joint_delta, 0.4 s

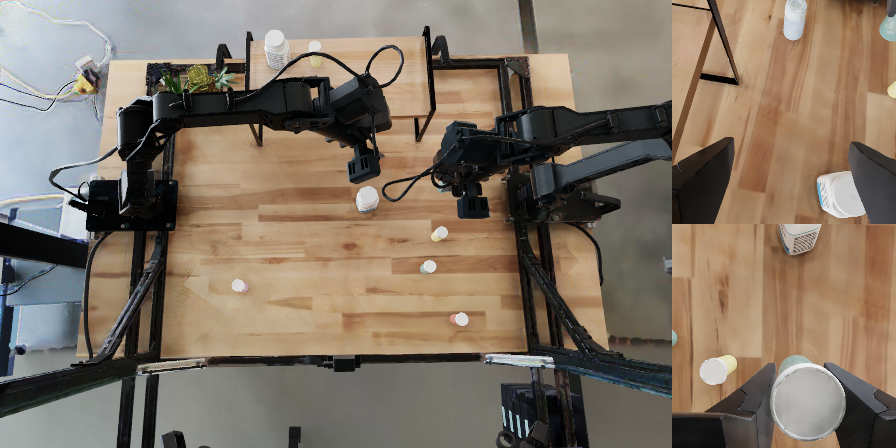R joints 0 66 57 -61 0 -1, -6 -213 178, -1 34 -94, 100 2 0, 23. L joints 11 115 106 -42 0 1, 72 -71 210, 8 -61 -79, -99 -13 1, 57. Camera -261 15 983, 21 0 -98, -2 -100 0

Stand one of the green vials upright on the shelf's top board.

R275634701435499499486 L407586410783503502490
